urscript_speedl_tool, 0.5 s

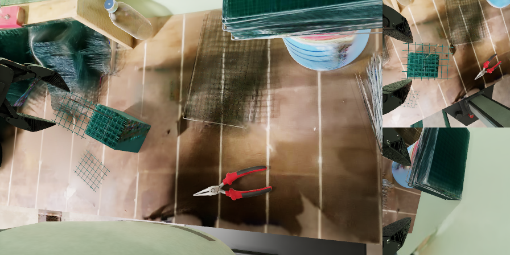R 133 511 204, -19 59 78, 98 2 22, 92. L -521 568 153, 33 93 -15, -43 0 -90, 68. Camera 805, -37 92 15, 93 38 0

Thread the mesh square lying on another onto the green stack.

speedl(in_tool([0.000, 0.000, 0.000, 0.00, 0.00, 0.00]), a=5) # right
rq_move(0) # right
speedl(in_tool([-0.059, 0.011, 0.117, 0.00, 0.00, 0.00]), a=5) # left
rq_move(96) # left
